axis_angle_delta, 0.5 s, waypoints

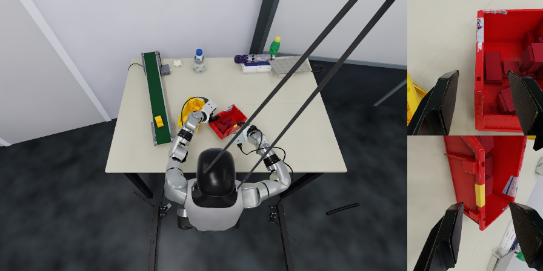R 365 -123 112, 58 42 -70, 57 40 72, 45. L 444 -5 107, 58 -62 -52, -74 -67 -3, 45. Camera -186 26 1049, 47 2 -88, 8 -100 2

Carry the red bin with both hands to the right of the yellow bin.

right position: 3.1 1.8 -3.9; rotation: 0.41 -0.05 -0.91 0.4; gripper: 4.4
left position: 0.5 0.3 -4.1; rotation: 0.00 0.64 -0.77 0.7; gripper: 4.4
